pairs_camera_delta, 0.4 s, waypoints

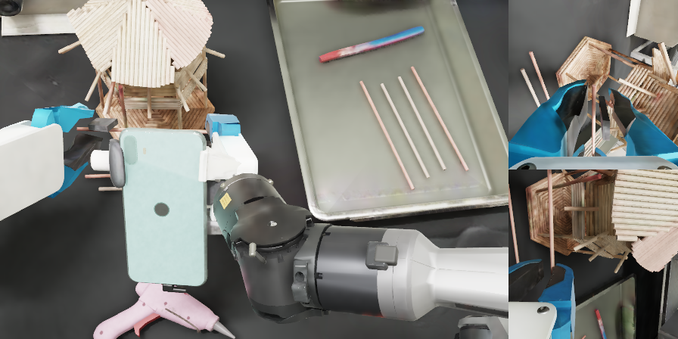R -46 -39 670, -25 -39 89, 5 -92 -39, 15. L -185 -45 653, 22 -35 91, 4 -93 -36, 3. Camera 697, 11 -41 -90

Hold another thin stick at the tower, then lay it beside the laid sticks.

R: position x=+53 y=+13 z=-26 rotation rx=-2.9 ry=-0.4 rz=+2.9 grip=+1 | L: position x=-1 y=+14 z=+7 rotation rx=-4.2 ry=-0.2 rz=-0.3 grip=-3
